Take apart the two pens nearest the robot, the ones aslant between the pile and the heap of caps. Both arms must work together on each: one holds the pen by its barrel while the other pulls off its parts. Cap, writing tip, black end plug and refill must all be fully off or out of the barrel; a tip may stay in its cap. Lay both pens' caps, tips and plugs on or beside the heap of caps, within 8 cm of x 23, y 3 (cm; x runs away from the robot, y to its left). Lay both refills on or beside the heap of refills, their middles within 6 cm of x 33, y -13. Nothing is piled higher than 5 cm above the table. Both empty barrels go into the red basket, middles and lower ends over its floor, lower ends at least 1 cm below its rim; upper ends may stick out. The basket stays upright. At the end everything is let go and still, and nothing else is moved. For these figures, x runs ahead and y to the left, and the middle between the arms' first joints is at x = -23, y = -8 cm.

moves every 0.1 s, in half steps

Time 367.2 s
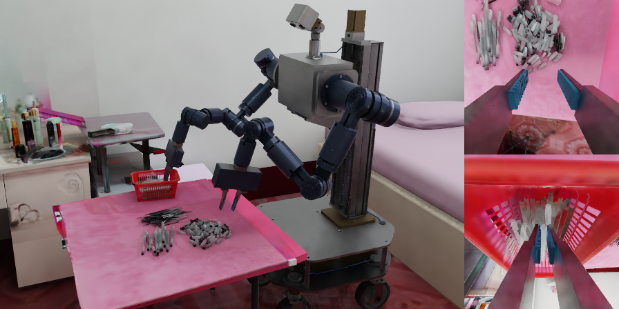C520 R425712739467594490527499404012e493656799 L495697639473596505591524533040e566664613

R500500500500502500513
R500482500
R500468500
R502442501
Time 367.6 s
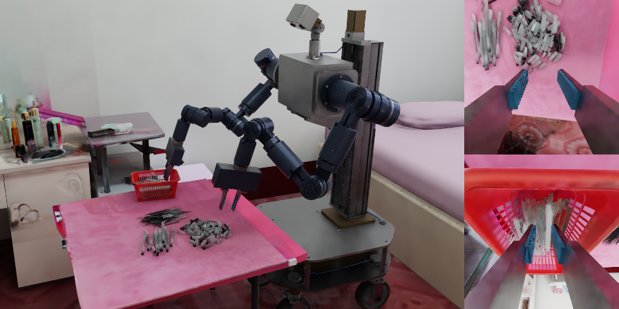C520 R426710739467594491527500404021e493655798 L495697639473596505591524533040e566664613

R504416501
R524418509500500500506
R545430517500500500506
R563454525500500500511
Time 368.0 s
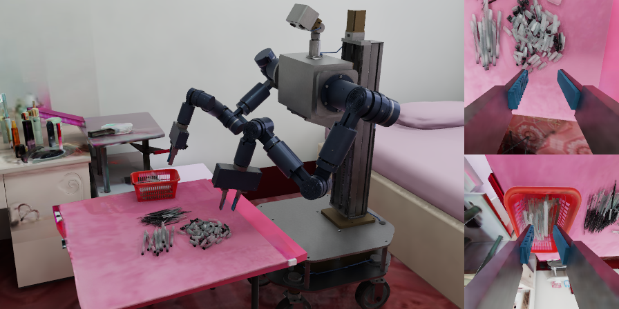C520 R433691741467594490527500404030e491653798 L495697639473596505591524533040e566664613

R576472530500500500510e537536505
R559486524500500500506e532530499
R540492513
R519496507
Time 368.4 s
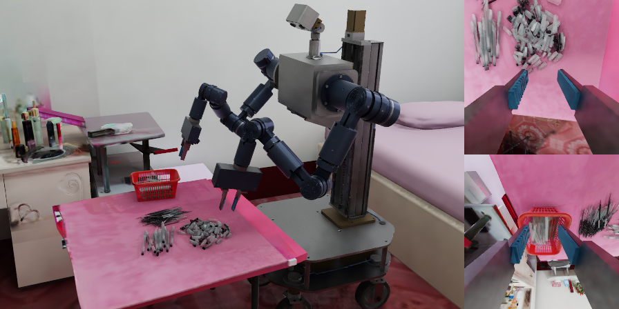C520 R444687746466594490527499404039e496659799 L495697639473596505591524533040e566664613

R504500501
hold
hold
hold
